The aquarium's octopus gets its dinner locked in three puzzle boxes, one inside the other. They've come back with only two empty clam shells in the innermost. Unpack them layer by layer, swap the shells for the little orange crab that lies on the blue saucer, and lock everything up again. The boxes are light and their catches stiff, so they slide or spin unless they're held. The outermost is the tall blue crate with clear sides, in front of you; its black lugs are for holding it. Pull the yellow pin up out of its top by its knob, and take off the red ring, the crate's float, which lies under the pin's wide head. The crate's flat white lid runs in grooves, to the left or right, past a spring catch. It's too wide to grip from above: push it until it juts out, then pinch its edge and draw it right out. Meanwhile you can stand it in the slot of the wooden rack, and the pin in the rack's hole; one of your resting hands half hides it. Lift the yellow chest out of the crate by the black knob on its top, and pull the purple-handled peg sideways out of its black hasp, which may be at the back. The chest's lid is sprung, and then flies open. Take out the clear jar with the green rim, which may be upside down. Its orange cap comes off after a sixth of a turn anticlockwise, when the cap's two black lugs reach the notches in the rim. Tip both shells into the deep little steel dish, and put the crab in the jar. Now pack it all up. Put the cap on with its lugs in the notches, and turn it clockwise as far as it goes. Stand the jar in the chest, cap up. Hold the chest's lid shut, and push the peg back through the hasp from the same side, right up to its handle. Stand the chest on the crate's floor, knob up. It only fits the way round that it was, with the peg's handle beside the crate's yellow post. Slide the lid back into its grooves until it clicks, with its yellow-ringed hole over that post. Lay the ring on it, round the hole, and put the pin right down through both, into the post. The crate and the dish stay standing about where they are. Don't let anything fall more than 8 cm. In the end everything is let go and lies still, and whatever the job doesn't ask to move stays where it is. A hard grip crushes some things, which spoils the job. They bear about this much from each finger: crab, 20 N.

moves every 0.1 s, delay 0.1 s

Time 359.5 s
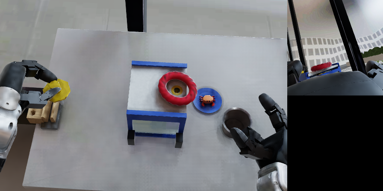C562 R550652321443452567562529573104e543660242 L452653334570567525463505593019e431635267

L473506503503495500490
L474509503502495500490
L472511502502494500490
L476508502502495500490
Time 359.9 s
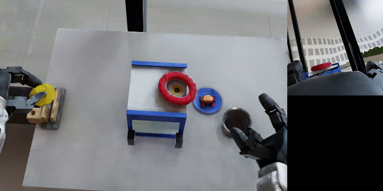C562 R550652321443452567562529573104e543660242 L443658334568567528458505591019e430636264

L481505501502496500490
L484504501502497500490
L486503501502497500490
L488503501501497500490
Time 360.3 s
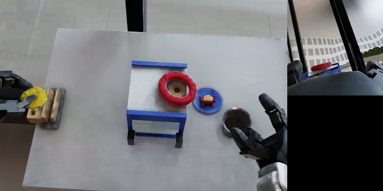C562 R550652321443452567562529573104e543660242 L438661335567567531455504589019e430637264

L488502501501497500490
L489502500
L489502501
L490502501501498500490
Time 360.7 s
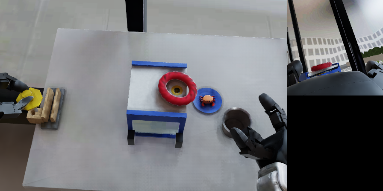C562 R550652321443452567562529573104e543660242 L435663335567567532453504588019e430637264

L492500500
L495497500
L496496501
L496496500
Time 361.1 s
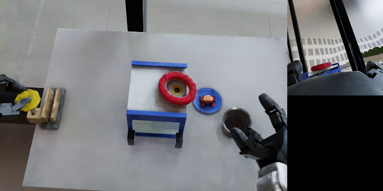C562 R550652321443452567562529573104e543660242 L434664335566567533452504588019e431637264

L496497500
L497496501
L497497501
L498499500
hold
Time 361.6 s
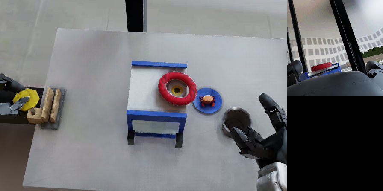C562 R550652321443452567562529573104e543660242 L433664335566567534452503588019e430637263

hold
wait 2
L499504500502500502490
L498507499504500503490
L497512500504500503490
